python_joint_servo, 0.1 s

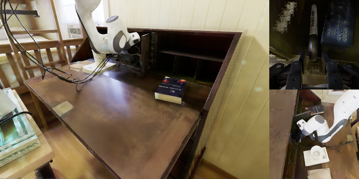R joints -28 43 17 -110 -36 190 10, 742 -65 26, 63 10 -77, 16 -99 0, 27. Camera 72 -672 284, 65 60 -47, 68 -73 0
arm.servo_j([-0.485, 0.749, 0.288, -1.925, -0.631, 3.321, 0.172])
arm.gripper.move(0.027)

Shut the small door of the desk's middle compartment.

arm.servo_j([-0.564, 0.621, 0.350, -2.041, -0.621, 3.208, 0.197])
arm.gripper.move(0.028)
